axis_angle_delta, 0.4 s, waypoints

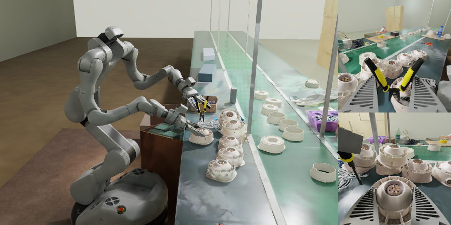R 563 41 62, 83 31 -47, 34 -94 -2, 95. L 548 116 185, 73 -53 -43, -58 -81 0, 93. Camera 970 -1673 824, -32 88 -34, 94 34 0

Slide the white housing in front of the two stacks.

right position: -0.3 1.7 0.3; rotation: -0.03 -0.02 1.00 17.8; gripper: 7.0
left position: -0.4 -0.4 -0.1; rotation: -0.11 -0.12 0.99 13.1
